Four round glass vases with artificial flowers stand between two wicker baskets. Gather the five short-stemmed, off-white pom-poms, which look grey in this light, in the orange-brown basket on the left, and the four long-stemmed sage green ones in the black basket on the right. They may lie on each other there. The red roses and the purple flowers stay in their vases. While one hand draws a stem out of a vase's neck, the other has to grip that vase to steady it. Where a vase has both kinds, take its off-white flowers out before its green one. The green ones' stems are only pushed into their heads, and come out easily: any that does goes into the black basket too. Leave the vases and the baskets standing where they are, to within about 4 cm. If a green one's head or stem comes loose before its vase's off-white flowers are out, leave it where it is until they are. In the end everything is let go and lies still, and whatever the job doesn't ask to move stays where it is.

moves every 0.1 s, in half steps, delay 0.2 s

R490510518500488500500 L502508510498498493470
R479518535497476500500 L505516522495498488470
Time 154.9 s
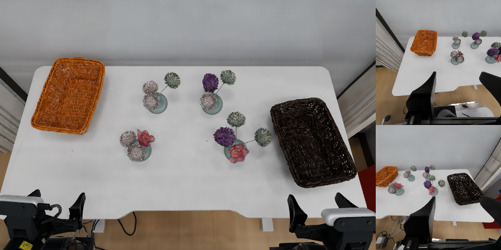C565 R569651277493550586600505505100 L428658279509558581600494493100

R466526555498468499500 L509526533494496482483
R458530564498466499500 L511528543493494477500
R462524556501472498500 L510524539495494481500
R453522552503472497500 L511522537495492481500
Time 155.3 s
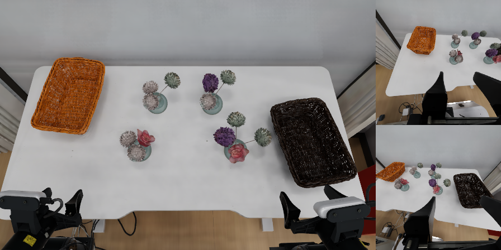C565 R565655282480552583598506519100 L430661282512560579599488494071

R445524551504474495500 L512522539495492481500
R439528553502472494500 L514524540495492481500
R453516539504480495500 L513514529497496485500
R448516535505480497500 L513514529497496485500
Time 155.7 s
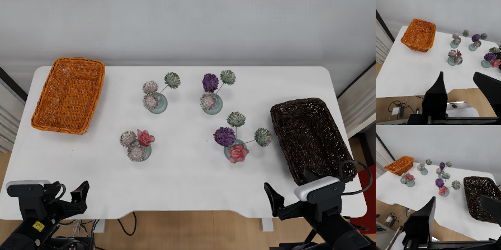C565 R557660291468554578593504536100 L431666288515562577597477499071

R438520535504480495500 L517518530495494483500
R429528540504478495500 L518524535495492481500
R443518531505484497500 L514518527499494486500
R442518530505482497500 L520516526497494485500
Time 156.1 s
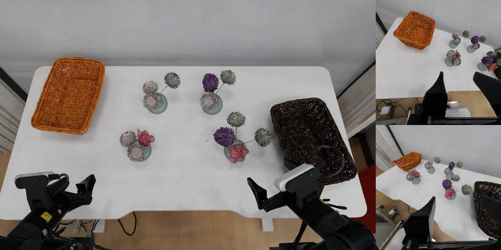C565 R548664296459555572588502548100 L433669292519563575595469502071

R435522532504480498500 L523518529497494482500
R424528533504476498500 L526522532494492479500
R440516529506480499500 L521516525495492483500
R439512530506478499500 L522516523497492482500
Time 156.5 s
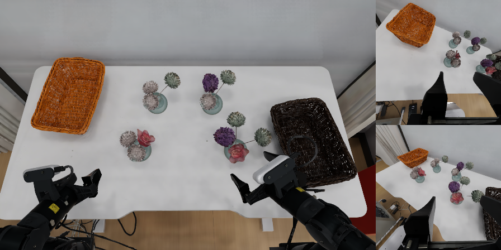C565 R538669301453556568582500557100 L436673296521564574593462506071

R431516537504476501500 L525520526497492482500
R420520541503470503500 L526524529495492483500
R436512531505476504500 L521516525497494487500
R439516530503476503500 L522514523499494486500
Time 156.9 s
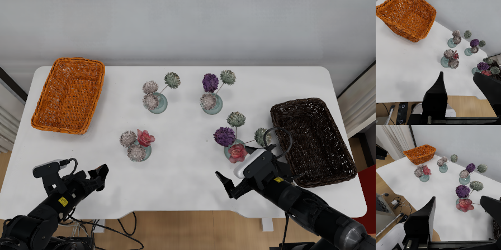C565 R530673305448557563576497565100 L439676299525564573588454511071

R436520538503474503500 L525518523497494485500
R428526544503470503500 L528522526497492482500
R445516533503476505500 L520514519499494486500
R445518533503476505500 L520514519497494485500
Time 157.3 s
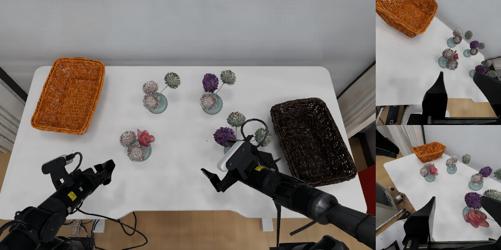C565 R518680311439559553564497577100 L443680303527565571583447516071

R440524536502472504500 L522520521494492482500
R433530541502468504500 L525524523492492478500
R430534541501466506500 L524524525493492477500
R430536541502464507500 L525522523495496475500
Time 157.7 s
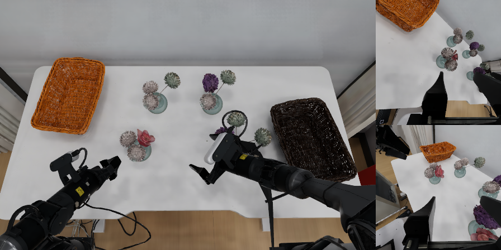C565 R509685316431558544552498585100 L446684306529565570578442521071

R434536539502466507500 L525520520493498477500
R436536538502466507500 L524520517493498477500
R434538536502466507500 L521522515493498477500
R435538535499466507500 L519520515493498477500
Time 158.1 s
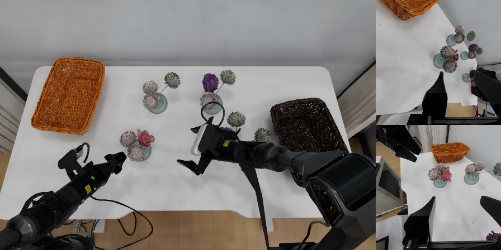C565 R498692323423557530535498594100 L449688309535564569570434527071

R435538529499466507500 L518520512493498477500
R433540525499466507500 L517520511493500477500
R430542523501466508500 L517520511495500478500
R451528512499478507500 L512512507497500485500
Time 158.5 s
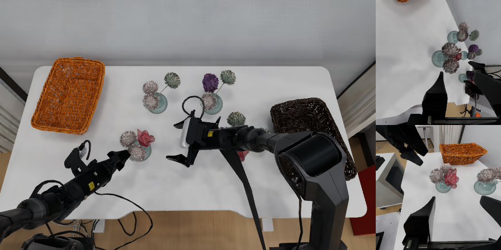C565 R487700329417554515517499599100 L452692312540563566561427532071

R448524501499480507500 L512512504497500485500
R443524494499480507500 L509514505497500485500
R440524495499480507500 L511514506495500483500
R448522494499482507500 L512512504497500485500
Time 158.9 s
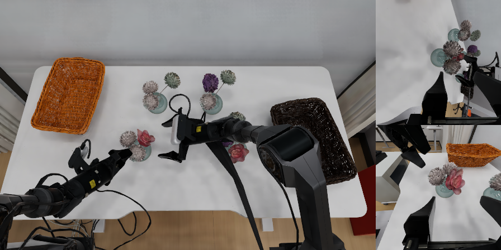C565 R478706332414552505505499600100 L453695313545561565554423535071

R461516494498486506500 L510508503499500489500
R467510493498490506500 L509506505499500492500
R472506493499494504500 L508506506501500493500
R474504491499494504500 L508508506
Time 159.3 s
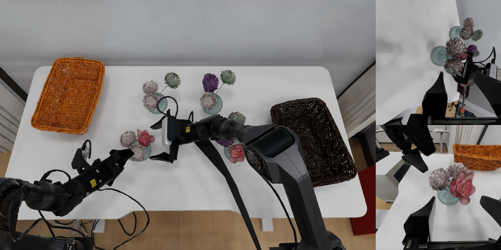C565 R470710332413549497496499600100 L454697314549560563548421537071

R476504491499496504500 L508506509
R479504494 L505504509501500496500
R479502494499496504500 L505504509
R478502498499496504500 L505502512502500494500
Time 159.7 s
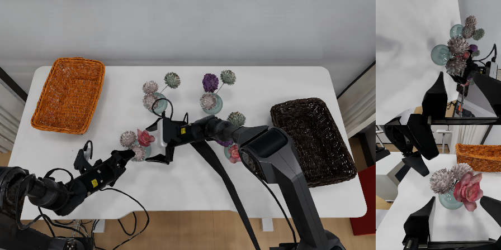C565 R467712331413549495494499600100 L455699314551559563547420538071

R483500499 L504500511
R488498498 L505498509
R493496496 L504498508
R494496498 L502498507
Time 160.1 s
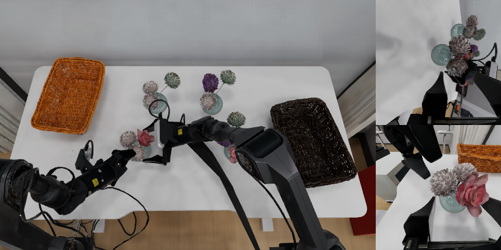C565 R465713330413548494493499600100 L456700314552559563545419539071

R494496498 L502496507
R494496498 L502496507
R496496499 L502498507
R497496497 L500498503
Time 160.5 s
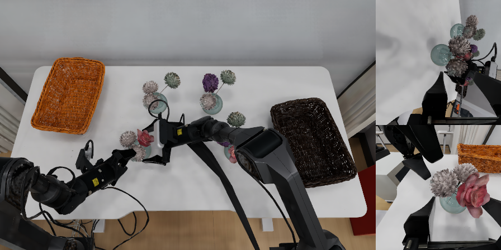C565 R464713330412548494492499600100 L456700315552558563544419538071

hold
hold
hold
hold
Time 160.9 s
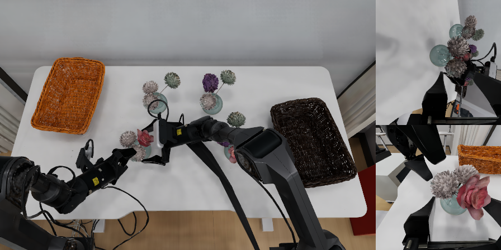C565 R464713330412547493492500600100 L456699315552557563544419537071

R492514501 L508508512
R484526500 L516516521
R480532499 L520518526
R484526500 L514514524
R487522503 L510512519
R489518507 L509512515
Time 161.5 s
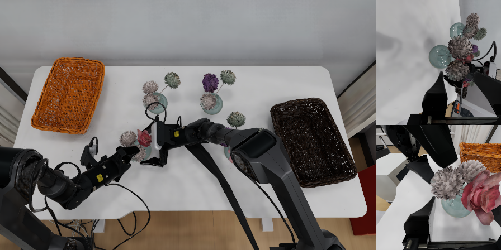C565 R461716329412547492491501600100 L458702318553557563545419537071

R489518507 L510512513
R489518507 L510510513
R491518508 L510510513
R492520509 L510510513
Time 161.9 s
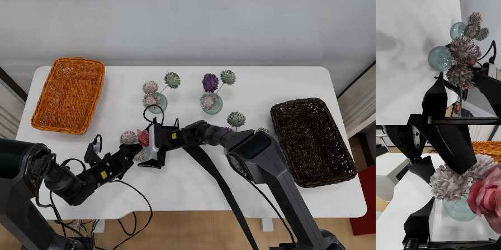C565 R459719328412546491491501600100 L460704320553557563545419537071

R495516509 L507508511
R498512509 L505506507
R501508508 L502502504
R500506510
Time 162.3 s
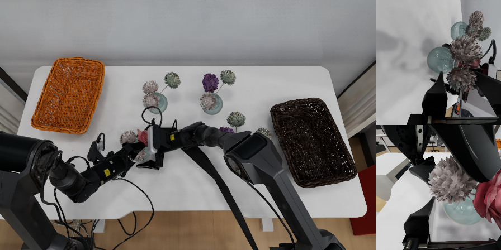C565 R458721328412546491490502600100 L461705322553557563545419537071

R501506508
R501506508
R502504507
R502502504
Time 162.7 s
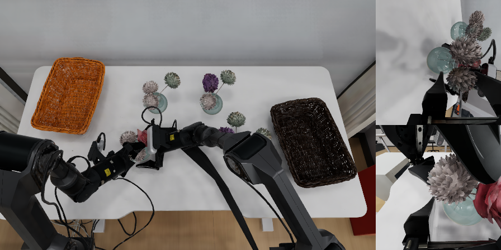C565 R458721329412546492491501600100 L461705323552557563545419537071

hold
hold
hold
R500500500499500502469 L500502497500498500460
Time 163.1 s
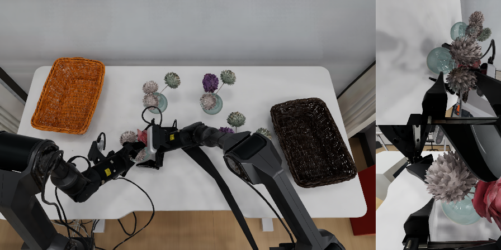C565 R458722329412547493492500600100 L461705323552557563544418537071

R500500500499500502469 L498502499500498500460
R500500500500500500483 L498500499500498500472
R500500500500500500490 L500500497500500500490
R500500500500500500490 L500502497500500500490
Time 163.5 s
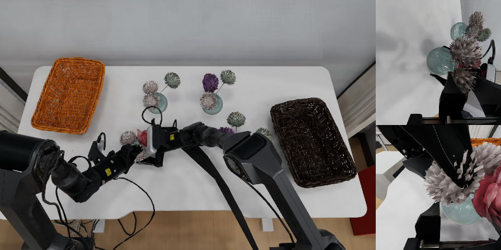C565 R458722329412547493492500600080 L461705323552557564544418537039

R500500500500500500490 L500500497500500500490
L501482480
L502466463
L501470470
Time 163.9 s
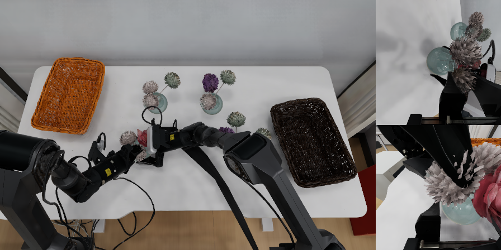C565 R458722329412547493492500600080 L462705323552557564544418537039

L501470470
L500470472
L500468472
L499474473
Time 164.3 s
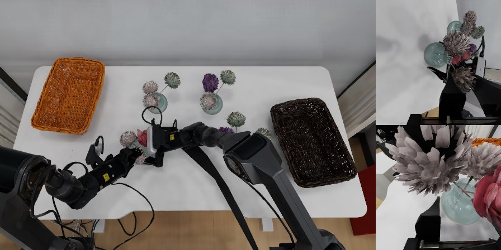C565 R458722329412547493492500600080 L462700319552556564544418536039

L498486480
L497488485
L497488487
L497486487
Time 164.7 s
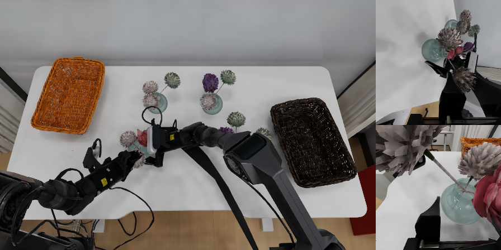C565 R458722329412547493492500600080 L462695314552556564544418536039

L499486486
L499488486
L499488486
L498492490
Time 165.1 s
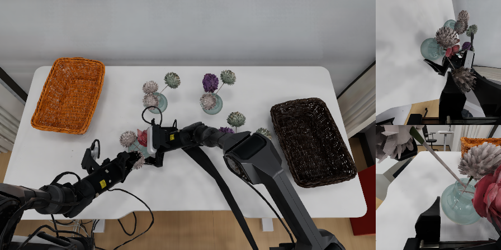C565 R458722329412547493492500600080 L462693313552556564544418536038

L498496493
L498500496
L498500496
L498500496
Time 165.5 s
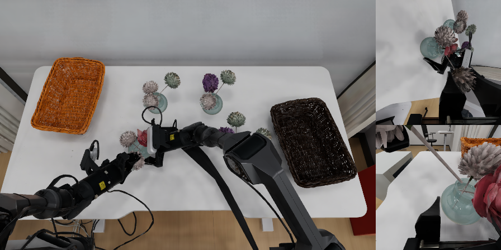C565 R458722329412547493492500600080 L462691312552556564544418536038

L498500496
hold
hold
hold
